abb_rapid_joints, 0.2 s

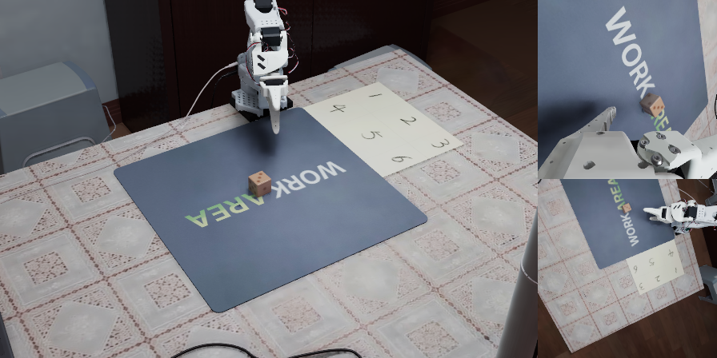R joints 26 -70 71 54 -1, 147 -73 71, 51 -26 -82, 71 -43 57, 95. Camera 1093 -691 855, -66 42 -62, 54 84 0
MoveAbsJ [25.8,-69.7,70.5,53.8,-1.2], vmax, fine, tool0;
g_MoveTo 94.8;

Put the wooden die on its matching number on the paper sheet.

MoveAbsJ [28.0,-56.3,64.1,47.4,-9.7], vmax, fine, tool0;
g_MoveTo 83.3;
